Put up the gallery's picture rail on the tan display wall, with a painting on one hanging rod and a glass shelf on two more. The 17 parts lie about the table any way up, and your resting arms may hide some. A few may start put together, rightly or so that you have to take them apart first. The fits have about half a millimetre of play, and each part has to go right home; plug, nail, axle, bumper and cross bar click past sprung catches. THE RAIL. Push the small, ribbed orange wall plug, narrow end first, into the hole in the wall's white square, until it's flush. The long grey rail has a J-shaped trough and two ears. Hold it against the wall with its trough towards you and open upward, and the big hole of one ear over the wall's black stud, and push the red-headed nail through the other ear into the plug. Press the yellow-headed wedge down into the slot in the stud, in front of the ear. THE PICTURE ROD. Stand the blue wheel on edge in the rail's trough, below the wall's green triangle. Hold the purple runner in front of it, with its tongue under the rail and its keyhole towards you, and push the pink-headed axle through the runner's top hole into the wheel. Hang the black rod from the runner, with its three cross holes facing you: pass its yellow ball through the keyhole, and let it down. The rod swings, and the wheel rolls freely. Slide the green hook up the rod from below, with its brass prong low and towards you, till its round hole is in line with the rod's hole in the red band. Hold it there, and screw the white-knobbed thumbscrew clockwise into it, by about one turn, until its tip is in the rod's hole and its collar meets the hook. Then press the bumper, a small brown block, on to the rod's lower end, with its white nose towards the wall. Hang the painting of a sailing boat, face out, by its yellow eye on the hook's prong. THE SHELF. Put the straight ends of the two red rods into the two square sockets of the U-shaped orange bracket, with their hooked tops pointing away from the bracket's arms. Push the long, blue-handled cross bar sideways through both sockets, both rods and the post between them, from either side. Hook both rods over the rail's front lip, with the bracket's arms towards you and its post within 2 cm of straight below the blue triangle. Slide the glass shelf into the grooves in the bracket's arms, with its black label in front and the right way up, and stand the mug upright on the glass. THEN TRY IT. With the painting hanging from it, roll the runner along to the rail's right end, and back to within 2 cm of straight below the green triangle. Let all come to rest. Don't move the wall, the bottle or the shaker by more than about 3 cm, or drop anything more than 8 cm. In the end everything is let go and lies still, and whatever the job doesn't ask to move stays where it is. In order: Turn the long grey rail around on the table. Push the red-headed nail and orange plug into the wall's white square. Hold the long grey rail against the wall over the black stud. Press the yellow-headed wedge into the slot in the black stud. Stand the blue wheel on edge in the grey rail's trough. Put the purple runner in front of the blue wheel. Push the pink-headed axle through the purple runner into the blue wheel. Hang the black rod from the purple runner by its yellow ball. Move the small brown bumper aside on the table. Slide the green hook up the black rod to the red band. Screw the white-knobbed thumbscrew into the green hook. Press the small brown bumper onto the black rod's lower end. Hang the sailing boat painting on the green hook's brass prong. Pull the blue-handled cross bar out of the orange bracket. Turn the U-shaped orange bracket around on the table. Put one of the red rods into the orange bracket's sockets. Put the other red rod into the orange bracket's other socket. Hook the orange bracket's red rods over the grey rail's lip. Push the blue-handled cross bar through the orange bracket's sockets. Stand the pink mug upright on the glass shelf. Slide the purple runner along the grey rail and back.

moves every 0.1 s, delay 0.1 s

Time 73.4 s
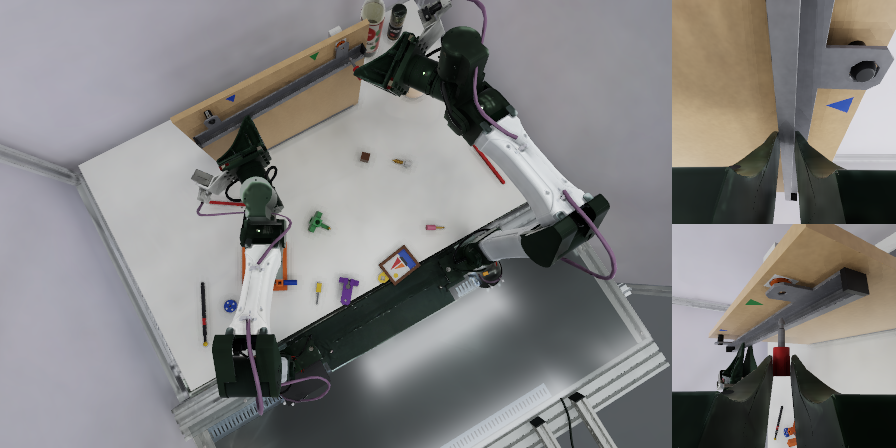C583 R515658348421525556544587524013 L454669328455500589500400501012

R497500507 L496499508497503498490
R497500506 L496499508498503498490
R496499507 L496499508498502498490
R496501508 L496499508499502498490
R496502508 L496499508
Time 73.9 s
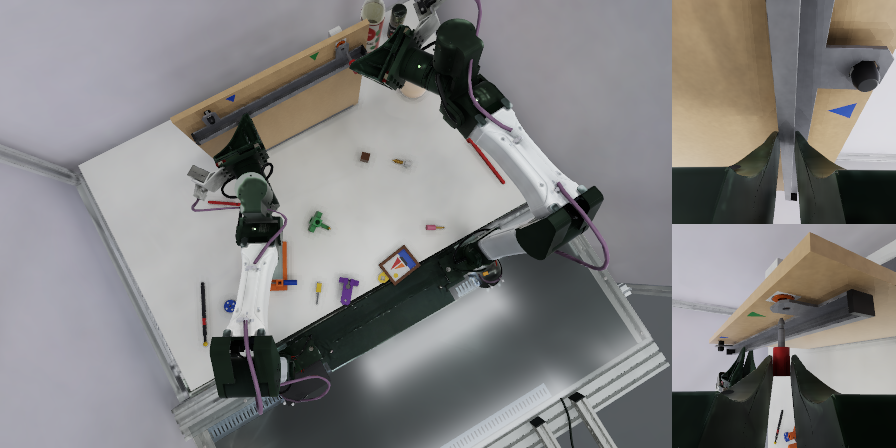C583 R512657351421525556544587524013 L454669329457503590500400504012

R497502506 L496498508
R499501504 L496498508
L496499508
L496499507
L497499507
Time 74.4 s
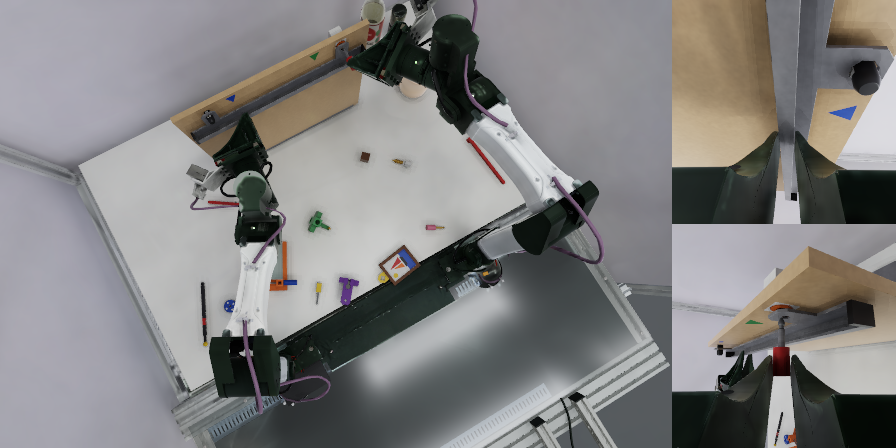C583 R512658353421525556544587524013 L453669329457504590499400504012

L497499505
L498499503
hold
hold
hold
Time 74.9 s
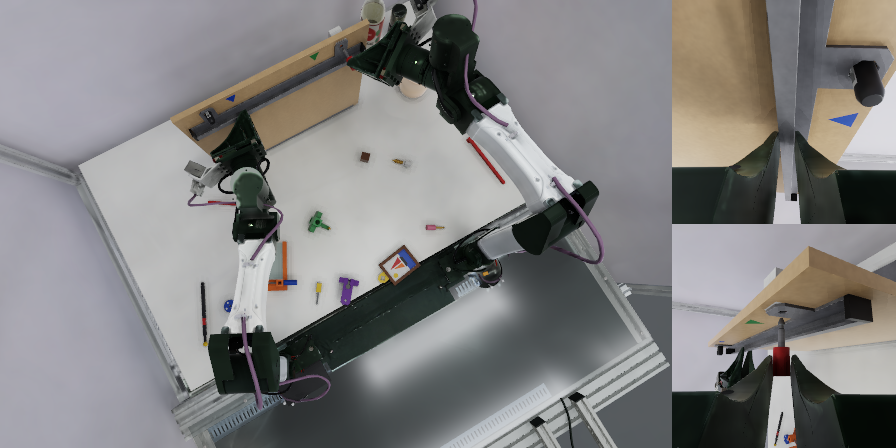C583 R512658353421525556544587523013 L453669331458504591498400504012

hold
R500501502
R500501502
R499501503
R499501503
R499500503
R499500502
R498500502
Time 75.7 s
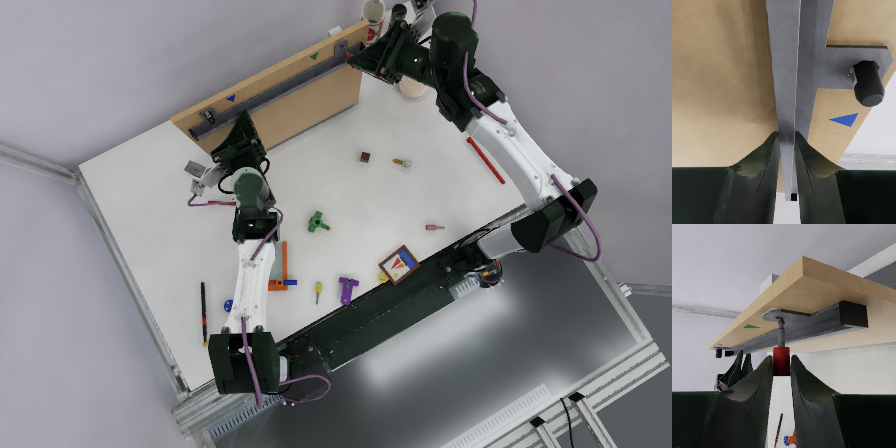C583 R512658354421525556544587523013 L453669331458504591498400504012

R498500501
R497500502
R497500503
R496500504
R496500504501499501490
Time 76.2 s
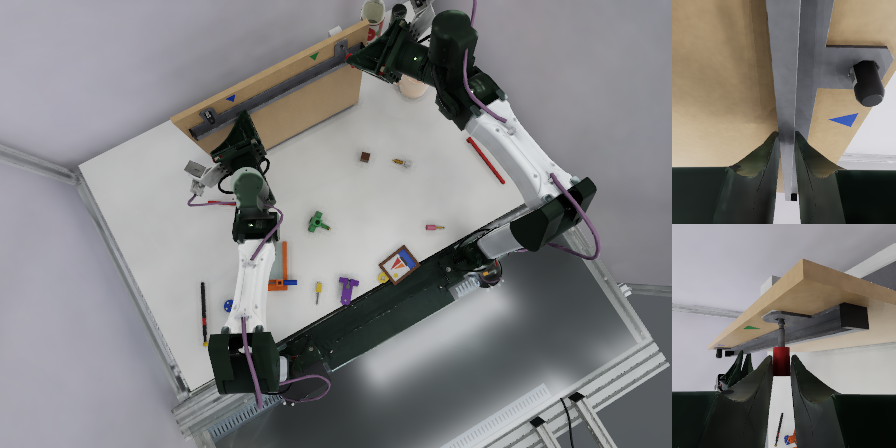C583 R511658354421526555544587523013 L453669331458504591498400504012

R495500503
R496500502
R497500502
R498500501
R498500501
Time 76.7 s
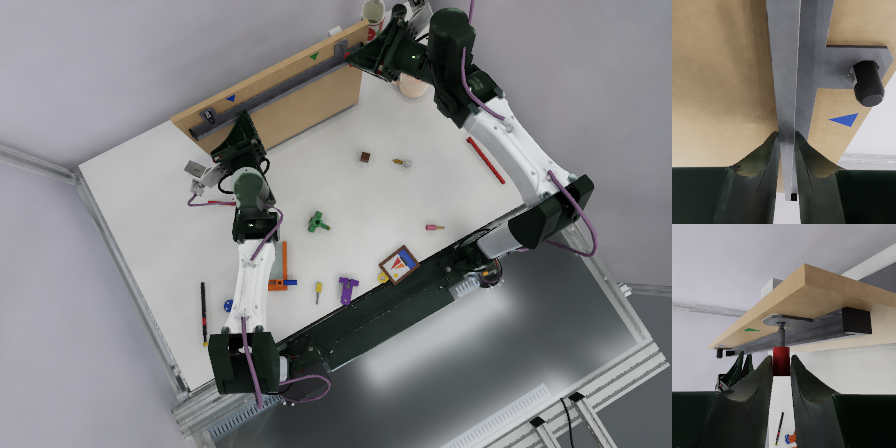C583 R510658355420526554544587523013 L453669331458504591498400504012

R498500501
R498500501
R498500501
R498500501
hold
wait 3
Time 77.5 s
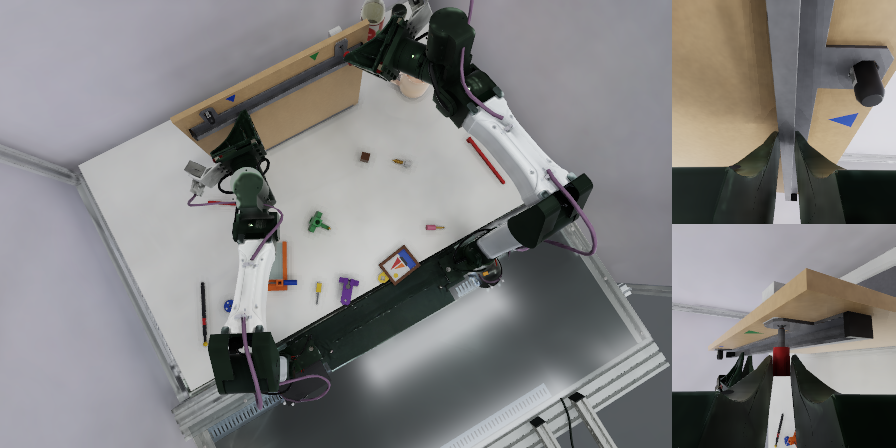C583 R510658355420525555543587524013 L453669331458504591498400504012

R501500501
R501500502
R501499503
R500499503
R500499504
R499498506
R498498507
R498498508
R499498507
R499499506
R499498506
R499498507
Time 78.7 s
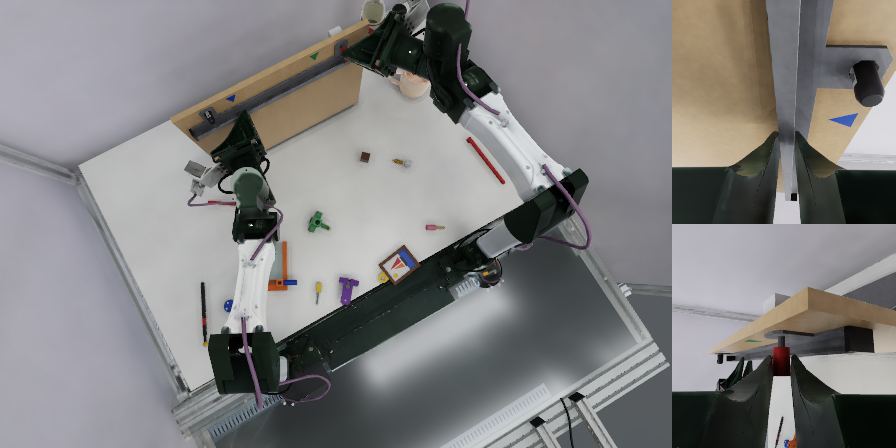C583 R509658358420524555543587524013 L453669331458504591498400504012

R499498507
R499499506
R500499505
R500499504
R501498503
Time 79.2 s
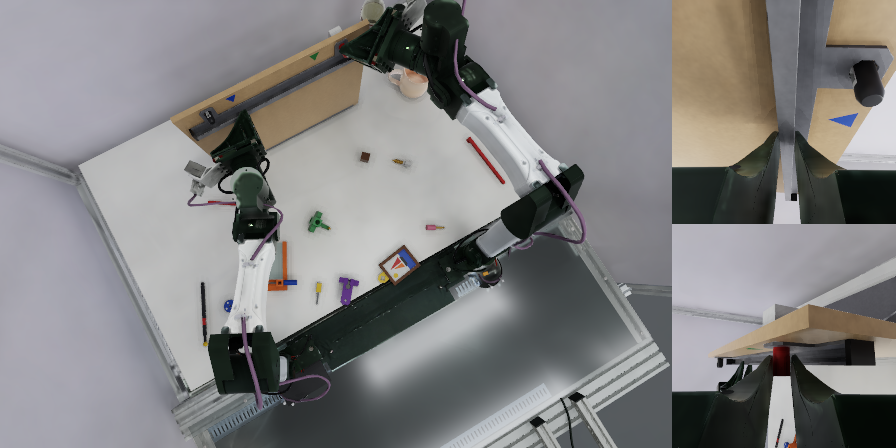C583 R508658360420524555543587524013 L453669331458504591498400504012

R501498503
R501498503
R501498503
R501499503
R500499503
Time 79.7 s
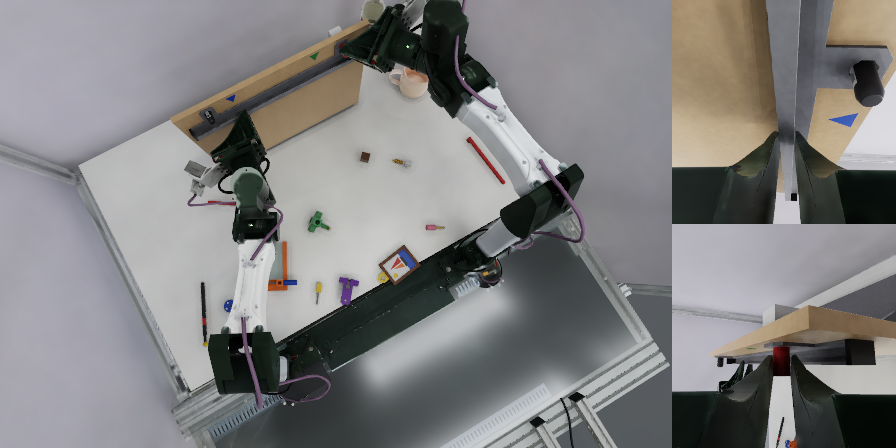C583 R508658360420525554543587523013 L453669331458504591498400504012

R500499503
R501499503
R501499503
R500499503
R500499503
R500499503
R500499503
R499500500 L500500500500500500516
R498502497500500500490 L500500500500500500516
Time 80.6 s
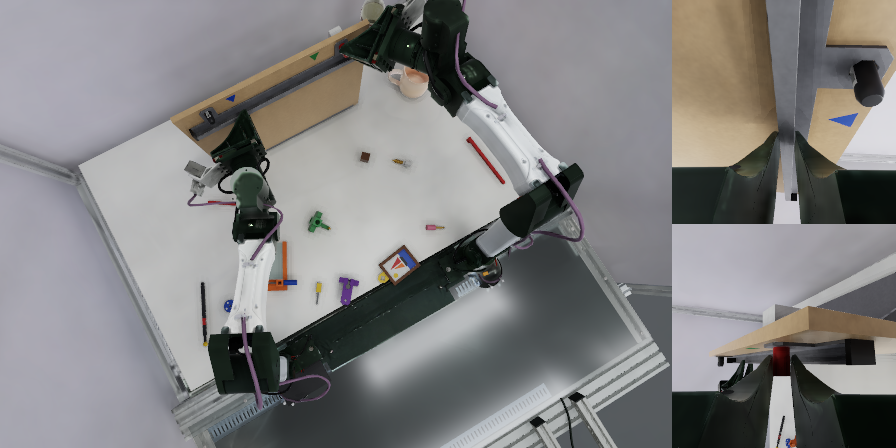C583 R508658360419526554543587523013 L453669331458504591498400504012

R498502497500500500520 L500500500500500500515
R498502498500500500520 L502505499
R498502498500500500518 L503507499
R498502494 L503506499
R498501492 L503506499
